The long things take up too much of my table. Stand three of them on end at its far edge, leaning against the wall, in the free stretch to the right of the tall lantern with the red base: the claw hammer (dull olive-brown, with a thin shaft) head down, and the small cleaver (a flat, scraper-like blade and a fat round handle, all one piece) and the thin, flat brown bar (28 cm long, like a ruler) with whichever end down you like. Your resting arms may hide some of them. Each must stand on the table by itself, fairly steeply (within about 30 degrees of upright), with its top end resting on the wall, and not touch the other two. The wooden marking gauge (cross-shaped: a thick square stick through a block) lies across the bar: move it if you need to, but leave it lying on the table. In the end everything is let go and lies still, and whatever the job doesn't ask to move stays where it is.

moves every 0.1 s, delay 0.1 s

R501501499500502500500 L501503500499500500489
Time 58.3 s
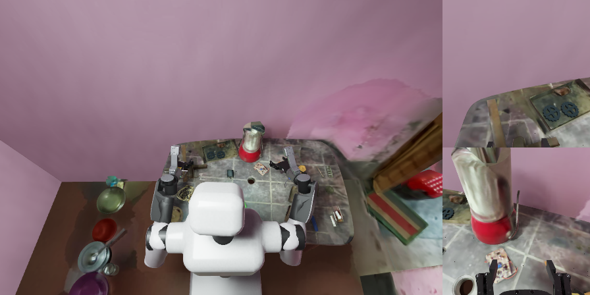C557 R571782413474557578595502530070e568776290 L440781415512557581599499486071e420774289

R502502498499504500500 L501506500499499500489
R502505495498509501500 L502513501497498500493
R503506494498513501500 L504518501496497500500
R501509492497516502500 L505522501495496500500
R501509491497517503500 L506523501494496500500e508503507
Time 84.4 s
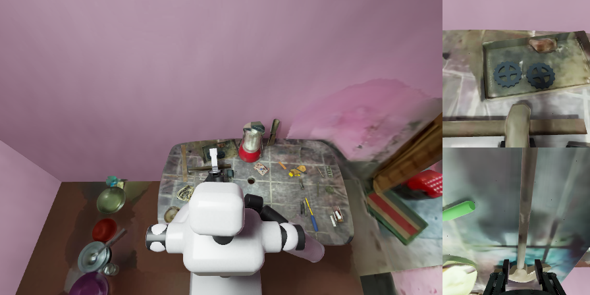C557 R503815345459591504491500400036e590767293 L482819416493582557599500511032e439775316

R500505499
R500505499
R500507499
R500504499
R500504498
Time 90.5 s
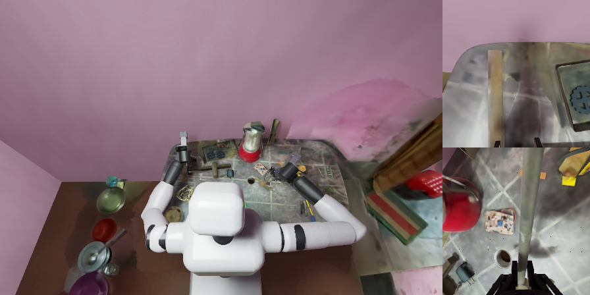C557 R567792397492592539570533436012e617730306 L441809426498595532599498512050e412759334

R525491532507495495490 L484504502492499500500e483476517
R524493533506495496490 L485505502491499500500
R521495531505495497490 L486505501492499500500
R520496532505495497490 L488505501492500500500
R520496533505495497490 L489506500491500500500e497479517
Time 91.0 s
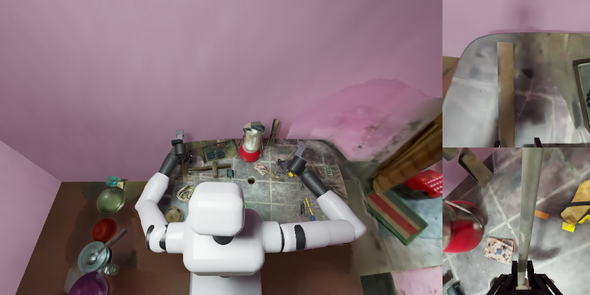C557 R579791411495589546579532447012e617730309 L436812426499599517599498513050e408750341

R517495529505496498490 L489505500492499500500e497479516
R517495529505496497490 L490504501494499501500
R519495532505495496490e491512511 L492505501495500500500
R515495527505496498490e492511509 L497504500496500500500
R515494527506496499490 L499504500e496487507
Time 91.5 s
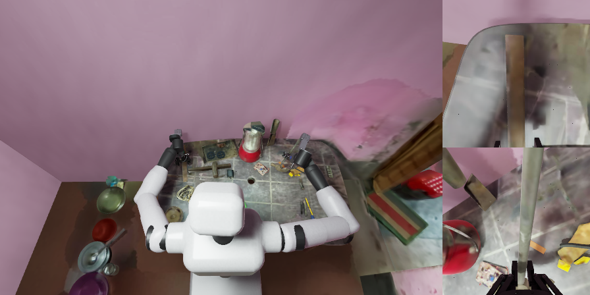C557 R588791423497586551585530456012e614734313 L432815426499600507599500514050e408744346

R519495530506494497490 L500505500e493485506
R515495524504496497490 L494503500
R513495524504496498490 L495502500
R515495530506493497490 L498502500
R518497533507493496490 L498502500e495488504
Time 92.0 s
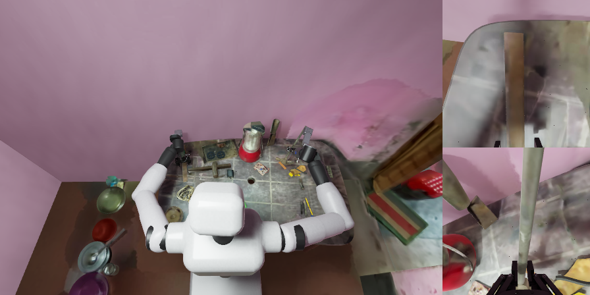C557 R597791436496581558591527469012e611736319 L433817426500600506599499514050e407740348

R513498532507493496490 L498502500e494485505
R507501530506493496490 L494499501
R503503530506493495490 L496499501
R500504528507493496490
R498505527507493496490 Le497491503
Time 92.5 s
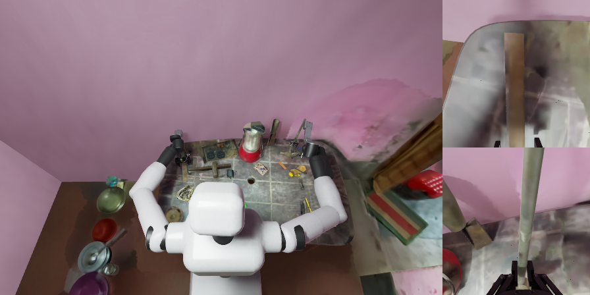C557 R602794450495575566597521484012e607737327 L432817426499600506599500514050e406737350

R499505525507493495490 Le496489504
R498504524507493496490 L495499500
R499502522506493496490 L497499500
R500502520506493495490
R499498514504496498490
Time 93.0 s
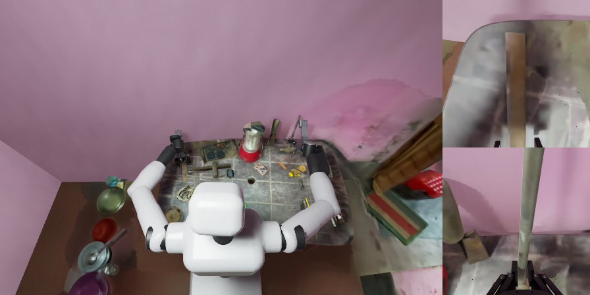C557 R602798460492570571599513498012e603737333 L432817426499600506599500514050e405734350

R499499511503497499490
R499499513504496498490 Le499493503
R499499511503497498490 Le498493503
R498498509 L498499501
R498497509502499500490
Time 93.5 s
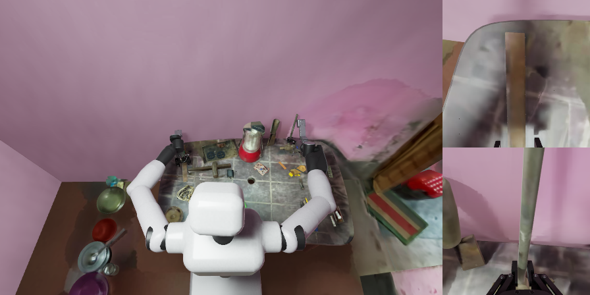C557 R602800464491567573599509504012e599737337 L432817426499600506599500514050e404733351

R498497509
R499498509
R499498509
R498496507e494503504
R498496506
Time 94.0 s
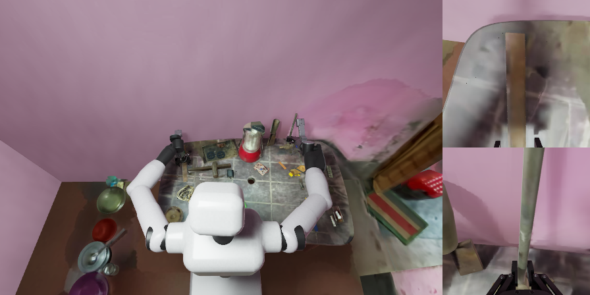C557 R602801467490567574599509505012e597737340 L432817426499600506599500514050e404733351

R498497505
R499498504
R499495504
R499494504
R499494504
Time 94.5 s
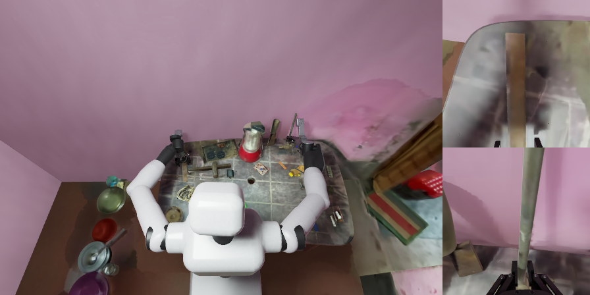C557 R602802467490567574599509505012e595738341 L432817426499600506599500514050e404733351

R499494504
R499494504
R499494503
R499494503
R498494503
R499495503
R499495503
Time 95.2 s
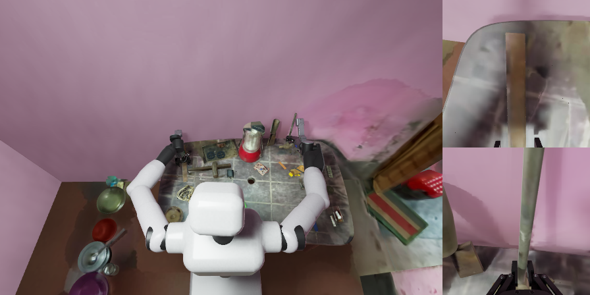C557 R601801468490567574599509505012e595737341 L432817426499600506599500514050e404733351

R500495503
R500495503
R500495503
R499495503
R499495503
R499496502
R499496502
R499496502
R499496502
R499496502
R500497502
R500497502
R500498501
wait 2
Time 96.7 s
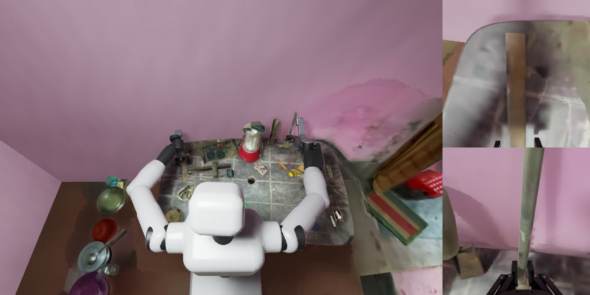C557 R601801468490566574599509505012e595737341 L432817426499600506599500514050e404733351

R500501500
R500502500501500499490
R501504500
R500506499
R501506499
R500506499
R500506498
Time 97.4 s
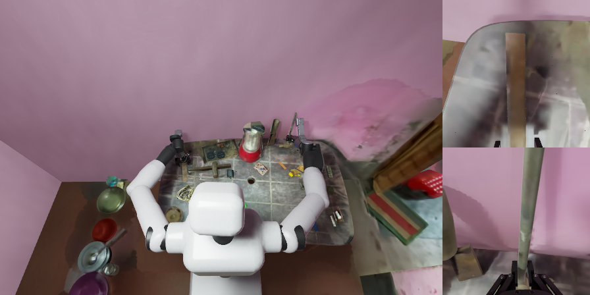C557 R602801468491565575600509505012e595738341 L432817426499600506599500514050e404733351

R500506498
R501507498
R501507499
R501507499
R500506499
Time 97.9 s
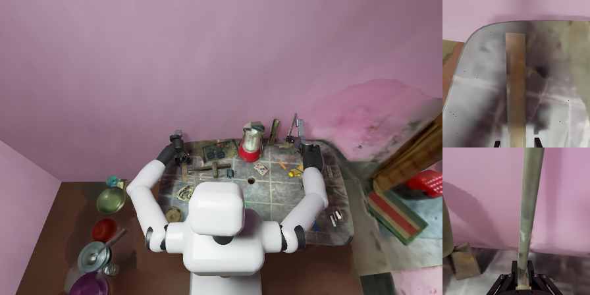C557 R602803469491565576600509505012e594738342 L432817426499600506599500514050e404733351

R500507498
R500500500500500500490
hold
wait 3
R500501500500500500530 L500503499
R500501500500500500531 L500505499499500499500
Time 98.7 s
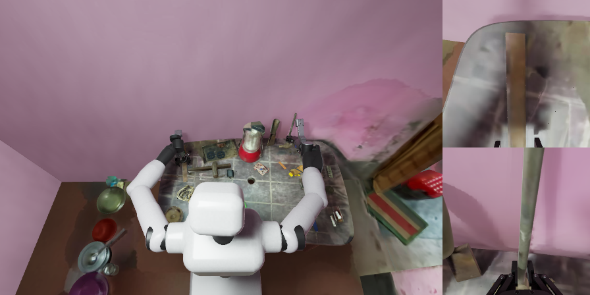C557 R602803469490564576599509505016e594738342 L432817426500600506599500514050e405733351

R500501500500500500525 L500507498
R501502499500500500508 L498508498
R501502499 L499508498
R500503498 L499507498
R500503498 L499506498
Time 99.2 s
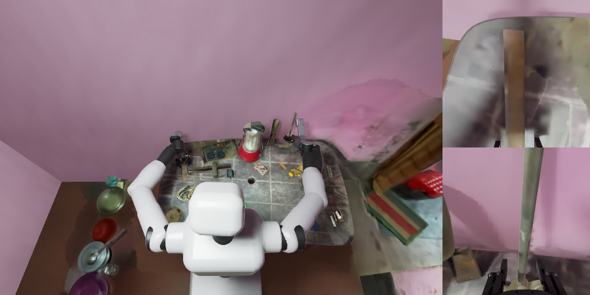C557 R602802469490564576599509505042e594738342 L433820426501600505599499514050e405734351

R501503498 L498505499
R502503498 L498504499
R502503498 L498504499
R501503498 L498504499
R501503499 L498504499
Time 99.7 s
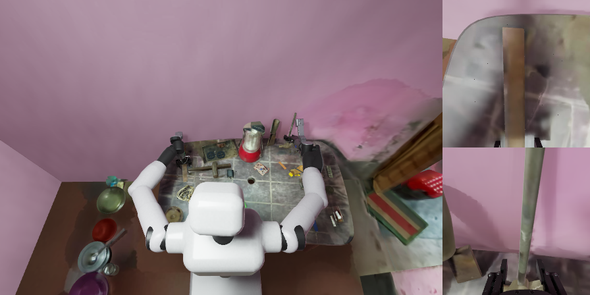C557 R602802469490564576599509505042e594738342 L433821426501600505599499514050e406734351

R501503499 L498504499
R501502499 L499504500
L498504500
R500500500 L500500500
L500500500
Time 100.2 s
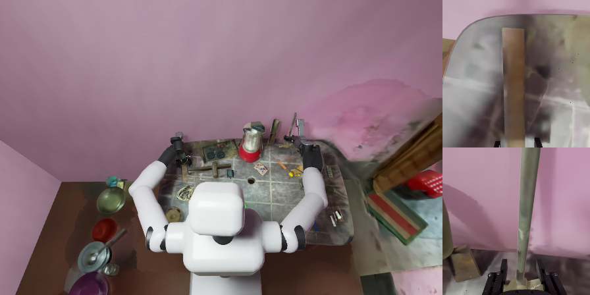C557 R602803469491564576599509505042e594738342 L433822426500600505599499514050e406734351

hold
hold
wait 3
L500502500
L500503500500500500460
L499503500500500500460
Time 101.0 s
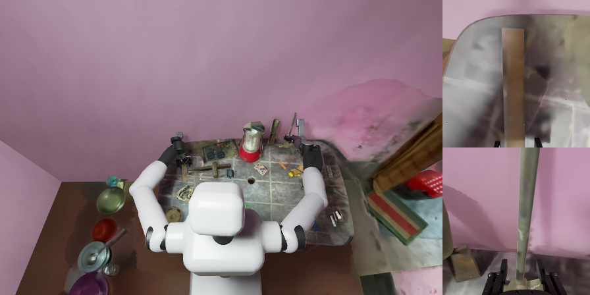C557 R602803469490564576599509505042e594738342 L433822426500600505599499514039e407734351

L500503499500500499461
L500502499500500500472
L500502498500500500472
L500502498500500500472
L500502498
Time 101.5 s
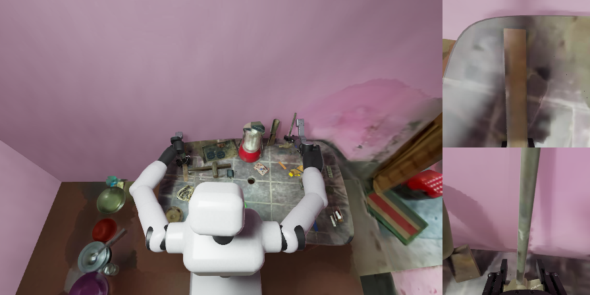C557 R602803469490564576599509505042e595738341 L433822426500600505599499514029e406734351

L500503498
L500503499
L500503499
L500500500
hold
L500499500
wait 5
R501497497 L500496499
R501495494 L500493499
R503489486 L501486499502502499490
R504485480501500500500 L502480500503503498490
R501479471502496501500 L504475498504506495490
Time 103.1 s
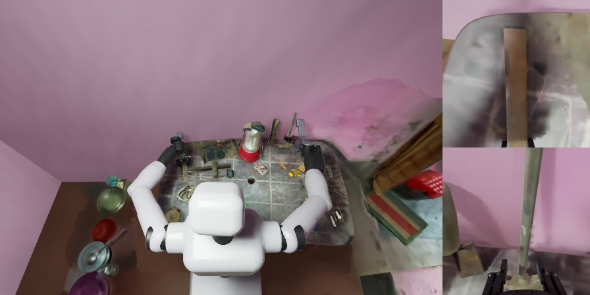C557 R602798465490564576599509505042e600737335 L434818425502600506599498512029e403733349

R498477464502493502500 L507473497506509493490
R496478463502492501500 L507476496507510492490
R494481465502492501500 L506481496507510493490
R492482467503491502500 L505484495506509494490
R497489479502495501500 L503490498504505497490
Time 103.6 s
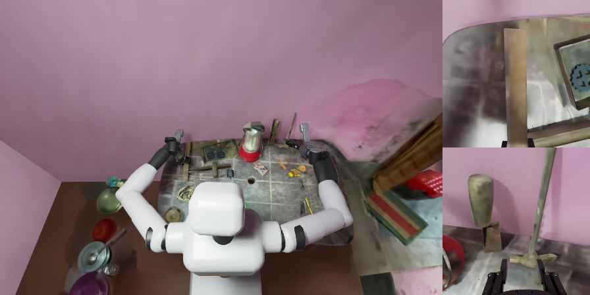C557 R598788450479560577598512518042e612733320 L438809422515598513599485496029e394731344

R497490479501495501518 L503489498504506496490e489489494
R491485473502492502518 L506487497505508494490e487486492
R492481468503491501512e514482473 L503483497506509495490
R496488478502494500500e509489481 L502488498504506497490
R494490478501494501500 L504488498504506496490
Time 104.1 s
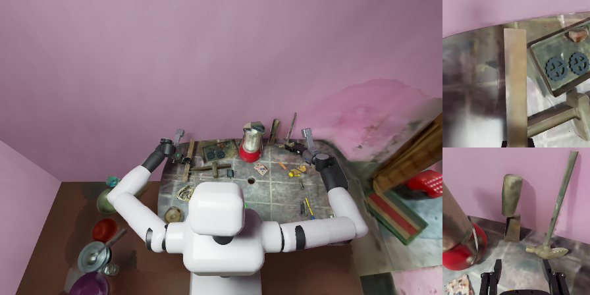C557 R594781437467556576594513531059e618725308 L441803420527595517595476481029e388726339

R491486472502492502500 L505486497505508494490
R492481468503490502500 L506484496506509493490e488485490
R496489477501493500500 L503489498504506496490e491483495
R494490478501494500500 L501488498504506497490
R488484474503492502500 L504485498506508495490
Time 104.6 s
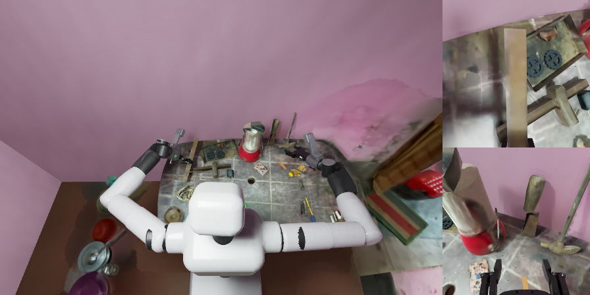C557 R589774427456552573589514543059e621715301 L444798418538591518590469468029e384723336

R488484468502490502500 L506483496506509494490
R494493478500494500500 L503488499504505496490
R489494481501494500500 L505488499505506496490e494487495
R480489477503492502500 L508485497507508494490e493486494
R477488472502490502500 L508483495507509494490
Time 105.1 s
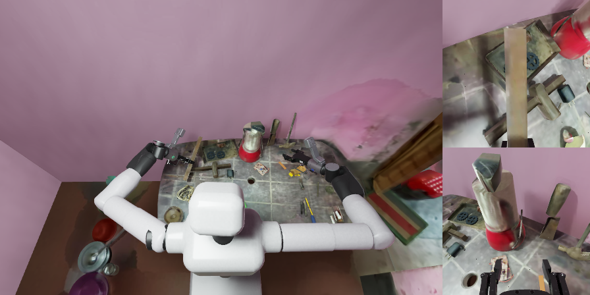C557 R582767416445547569582514556059e622704297 L448792416550585519581463454029e381720333

R475491474502490502500 L511486495507508494490
R471491478502490502500 L515488494507508493490
R468492479502490502500 L517489493508508493490
R479494486502494501500 L509494495505505496490
R479495486502494502500 L512495494505505496490
